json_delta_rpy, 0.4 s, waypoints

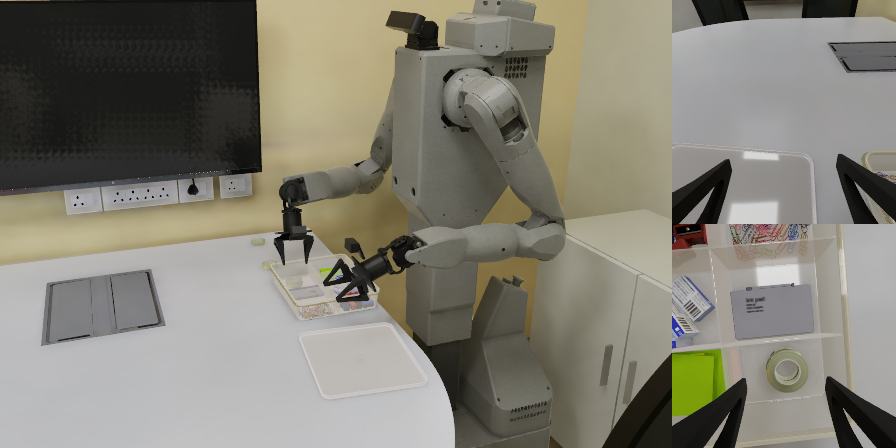R 437 -112 83, 6 37 -93, 100 -10 2, 67. L 441 241 145, 93 0 -37, 0 -100 0, 90. Camera 973 1693 888, -33 -88 -34, -94 35 0

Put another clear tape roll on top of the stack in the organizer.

{"right": {"position": {"x": 15.9, "y": -66.3, "z": 6.1}, "rotation": {"roll": -0.7, "pitch": -1.4, "yaw": -16.9}}, "left": {"position": {"x": 1.3, "y": 2.4, "z": 1.0}, "grip": 0.99}}
